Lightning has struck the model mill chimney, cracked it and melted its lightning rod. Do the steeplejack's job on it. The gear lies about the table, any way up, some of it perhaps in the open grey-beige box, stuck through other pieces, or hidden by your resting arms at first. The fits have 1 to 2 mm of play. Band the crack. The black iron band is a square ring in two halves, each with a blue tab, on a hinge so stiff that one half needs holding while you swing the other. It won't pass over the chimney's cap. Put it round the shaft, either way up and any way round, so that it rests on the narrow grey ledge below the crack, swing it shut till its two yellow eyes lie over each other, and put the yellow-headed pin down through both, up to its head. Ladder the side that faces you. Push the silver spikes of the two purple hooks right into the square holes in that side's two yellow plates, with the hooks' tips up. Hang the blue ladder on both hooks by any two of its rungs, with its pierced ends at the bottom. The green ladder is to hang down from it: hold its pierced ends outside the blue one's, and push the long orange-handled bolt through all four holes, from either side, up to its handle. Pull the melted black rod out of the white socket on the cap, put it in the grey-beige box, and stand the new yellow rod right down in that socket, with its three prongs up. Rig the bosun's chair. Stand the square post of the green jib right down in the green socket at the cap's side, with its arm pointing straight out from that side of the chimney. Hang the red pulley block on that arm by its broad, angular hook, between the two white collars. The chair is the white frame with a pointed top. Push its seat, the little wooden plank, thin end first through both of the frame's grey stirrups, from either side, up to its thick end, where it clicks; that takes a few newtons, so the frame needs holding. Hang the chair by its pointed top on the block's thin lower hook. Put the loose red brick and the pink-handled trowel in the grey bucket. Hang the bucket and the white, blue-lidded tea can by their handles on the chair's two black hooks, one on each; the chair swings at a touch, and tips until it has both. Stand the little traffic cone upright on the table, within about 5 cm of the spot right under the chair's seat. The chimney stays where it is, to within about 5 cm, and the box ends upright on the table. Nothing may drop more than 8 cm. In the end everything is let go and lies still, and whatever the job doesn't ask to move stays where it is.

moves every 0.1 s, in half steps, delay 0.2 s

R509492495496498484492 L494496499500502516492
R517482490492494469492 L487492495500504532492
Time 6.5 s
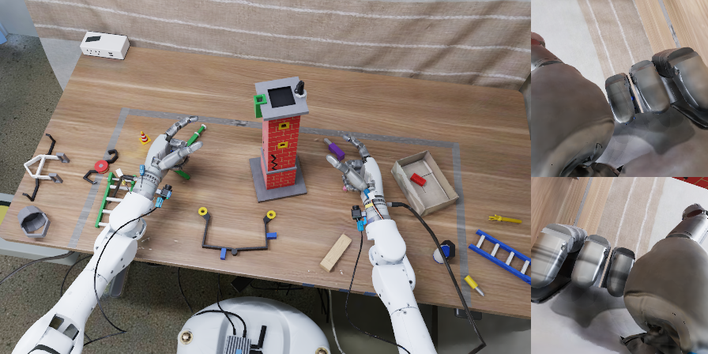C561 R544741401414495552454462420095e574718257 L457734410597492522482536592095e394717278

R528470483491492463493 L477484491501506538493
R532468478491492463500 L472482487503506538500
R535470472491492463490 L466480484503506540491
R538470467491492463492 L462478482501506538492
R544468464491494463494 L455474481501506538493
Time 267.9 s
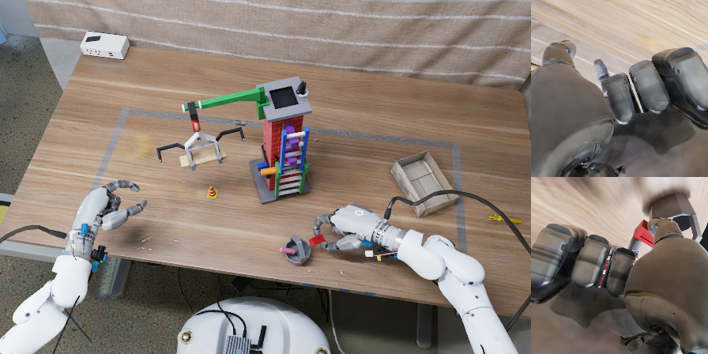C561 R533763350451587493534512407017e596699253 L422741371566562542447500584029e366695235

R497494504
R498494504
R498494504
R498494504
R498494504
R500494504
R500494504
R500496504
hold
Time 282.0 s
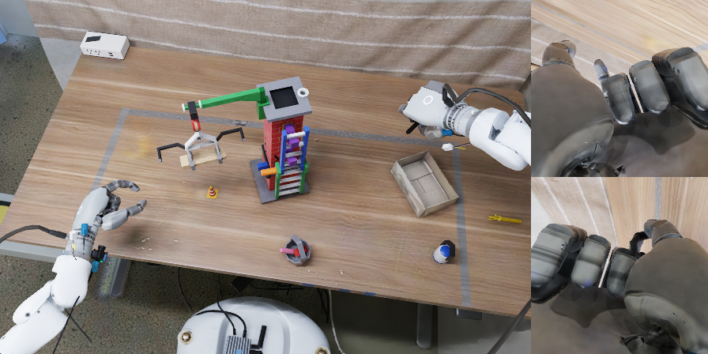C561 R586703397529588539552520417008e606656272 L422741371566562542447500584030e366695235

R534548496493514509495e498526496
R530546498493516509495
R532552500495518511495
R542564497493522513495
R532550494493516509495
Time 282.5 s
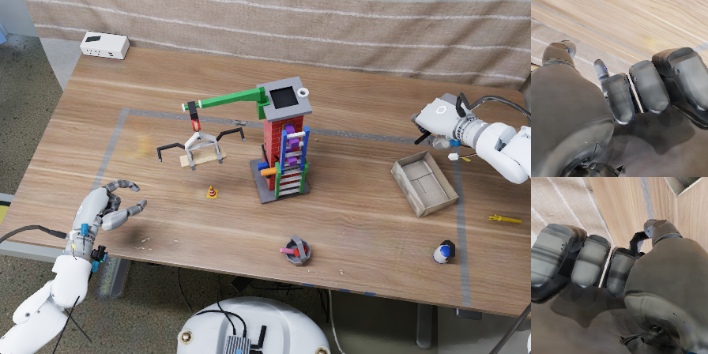C561 R595715397526591531537520409008e606660271 L422741371566562542447500584030e366695235

R530550494493516509495
R528554499493520513495
R536568496492522513495
R534572496492524515495
R534572498492528515495e489538507
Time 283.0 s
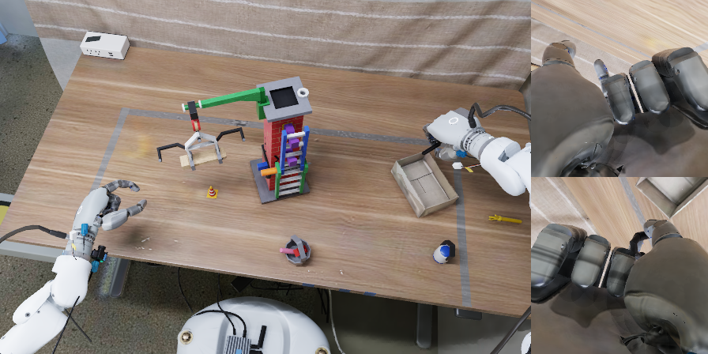C561 R605730396521596521518517403008e605665271 L422741371566562542447500584030e366695235

R526560497491522511495e489534507
R518558498492524515495
R518558500490530519495
R516566498490530517495
R508566499492528515495
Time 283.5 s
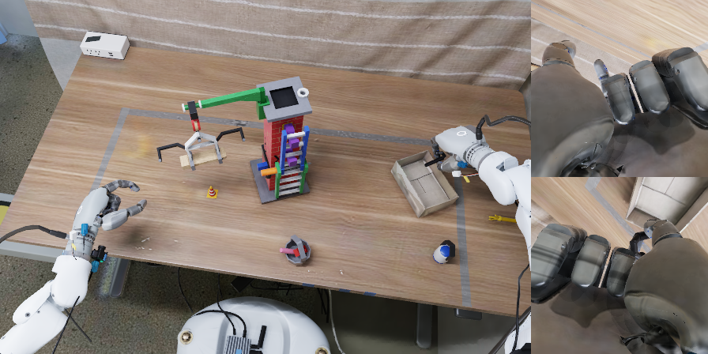C561 R611743395513599511496511401008e603672273 L422741371566562542447500584030e366695235

R500566498495516509495
R498560498
R498550500
R498530500
R498524500
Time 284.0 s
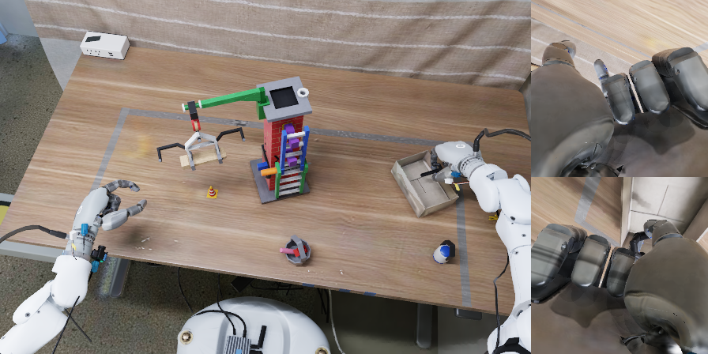C561 R613759395506600505480506402008e600678275 L422741371566562542447500584030e366695235

R500522502
R498526500
R498522500
R498518500
R500518500
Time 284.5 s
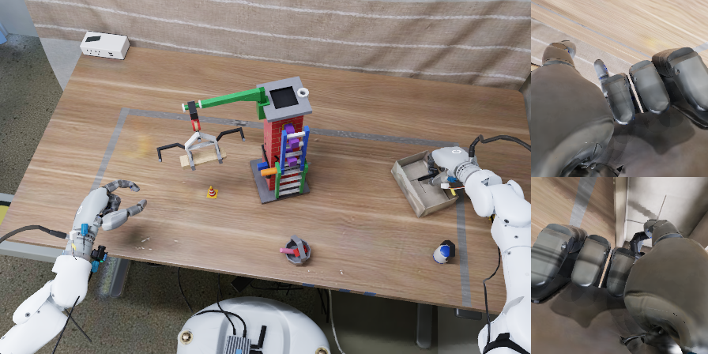C561 R613764395506600505480506402008e598680277 L422741371566562542447500584030e366695235

R498518500
R498518500
R498510500
R498504500
hold
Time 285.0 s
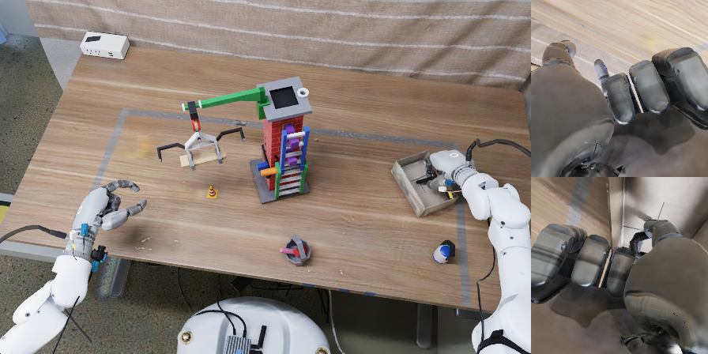C561 R613767395506600505480506402008e597682279 L422741371566562542447500584030e366695235

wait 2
R498500502500500502517
R498500502500500502517
R500500502500500500510
R500496504
hold
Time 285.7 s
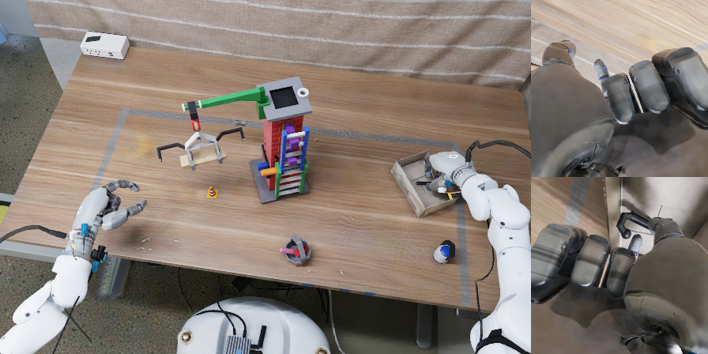C561 R613768395505600504480505402018e596682279 L422741371566562542447500584030e366695235

hold
hold
R478482503
R456460505
R474450485503490490500
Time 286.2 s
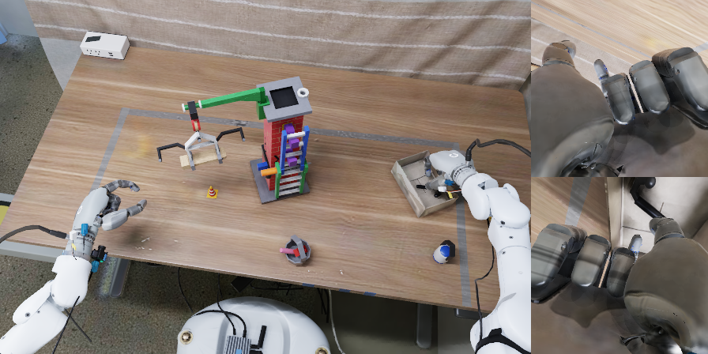C561 R612767395506600504480505402019e598681277 L422741371566562542447500584030e366695235

R509456461505484477500
R546474448503488475500
R557488451499492478500
R561494454497492478500
R541498469498494486500
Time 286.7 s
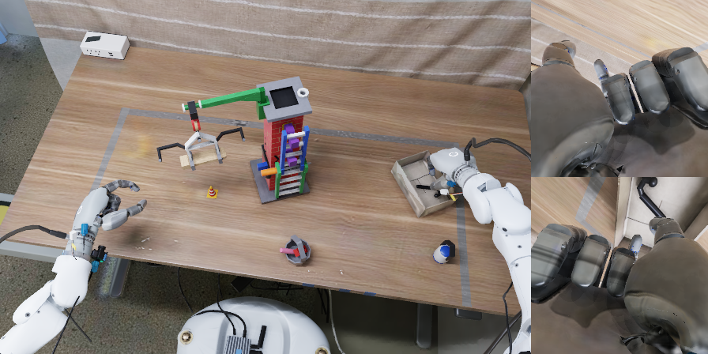C561 R615757388521597508490510401019e604675267 L422741371566562542447500584030e366695235

R541502471498498486500
R552506467496498484500
R566506462496500482500
R551504472496500486500
R549506474497502488500
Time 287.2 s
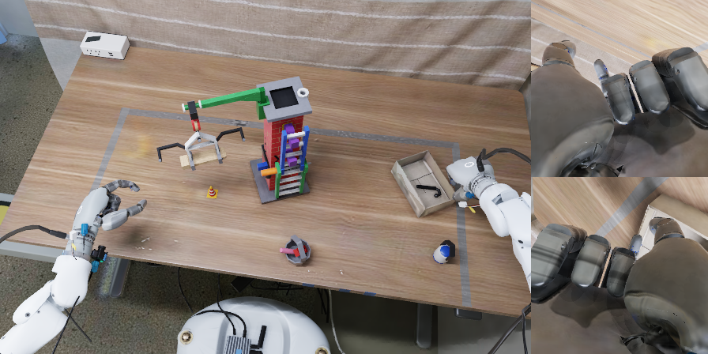C561 R626757382533594507494510401019e606672263 L422741371566562542447500584030e366695235

R557510473496502486500e499508490
R573512467494504485500e499510490
R551510476495504491500
R548512478495504493500
R550514480495504493500
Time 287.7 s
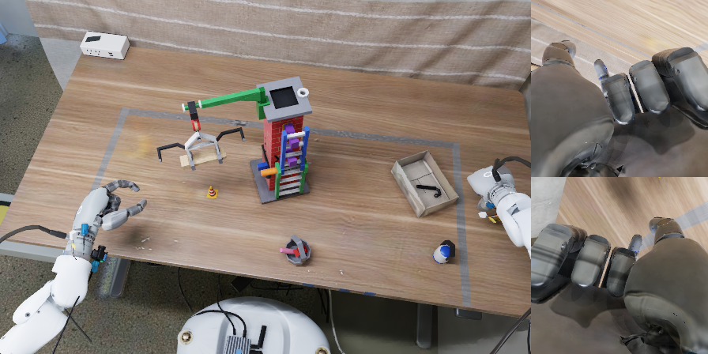C561 R642759374546589503494507400019e606672260 L422741371566562542447500584030e366695235

R554512481495506491500
R543508487497504492500
R529506490497502494500
R525508491498502496500
R519510494498502498500
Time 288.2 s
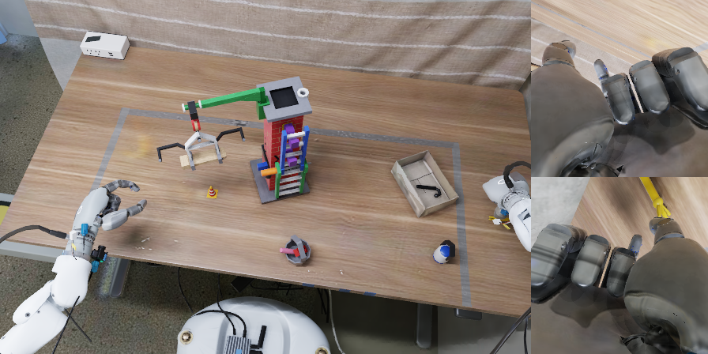C561 R653761370552586498491503400019e606673262 L422741371566562542447500584030e366695235

R516510496498502498500
R514508496498502498500
R512506499498502498500
R514506496e493516509
R512506497498502500500e493516509
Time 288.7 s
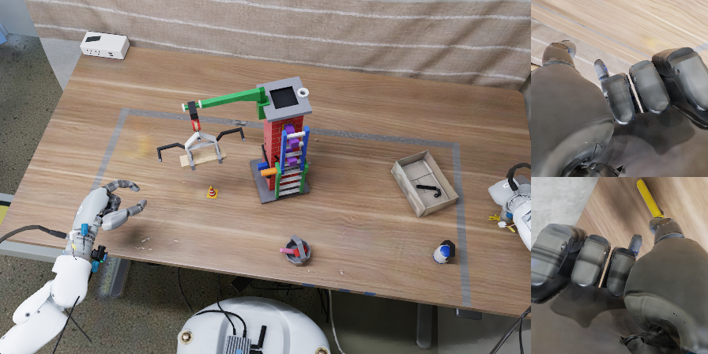C561 R657763369553585496490502401019e605674263 L422741371566562542447500584030e366695235

R509508495
R506506497
hold
hold
hold
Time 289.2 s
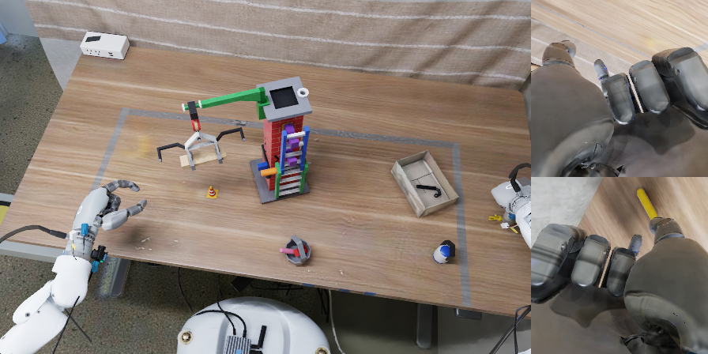C561 R659765368553585494489500401019e604677265 L422741371566562542447500584030e366695235

hold
R506514501500498498500
R512528501
R512534497
R510528497498498502500
R506514499
R506510501
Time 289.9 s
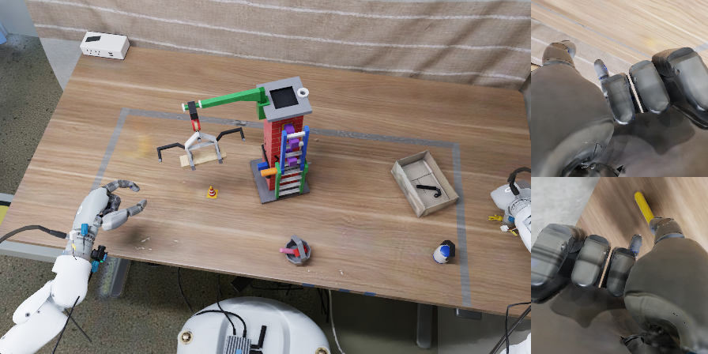C561 R661770368554584495491500400019e602679269 L422741371566562542447500584030e366695235

R504512502
R504518498
R504518498
R504516498
R502512500
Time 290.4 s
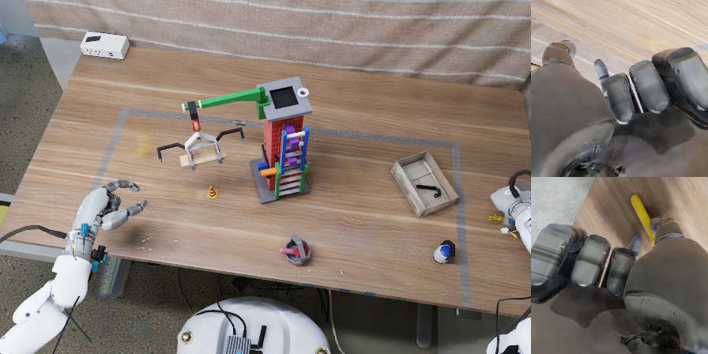C561 R662773369553584495491500400019e600680273 L422741371566562542447500584030e366695235

R502508500
R502504500500500500479
R500502498500500498479
R500502498500500498495
R500504496500500500495
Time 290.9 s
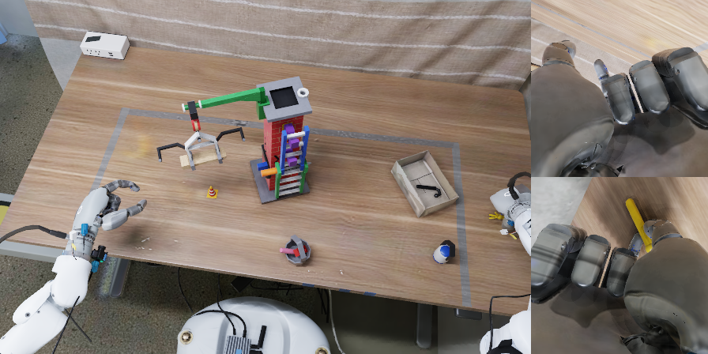C561 R663774369554584495491500400008e599681274 L422741371566562542447500584030e366695235

R502502496500500500495
hold
hold
hold
hold
